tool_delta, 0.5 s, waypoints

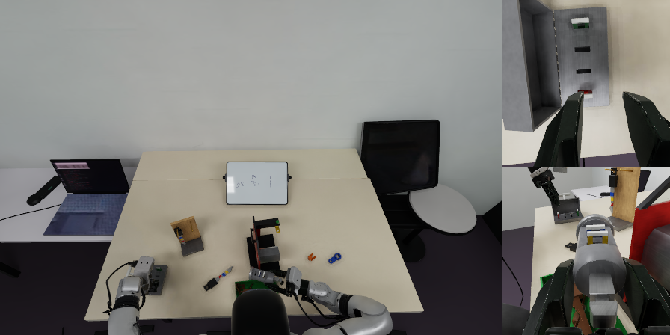R 43 891 287, -96 7 28, 28 3 96, 36. L -369 935 287, 5 93 36, 100 -2 -9, 30. Camera 1009, -1 75 67, 100 2 0

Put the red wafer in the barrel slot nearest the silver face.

R500500500500500500464 L491487501505501496501
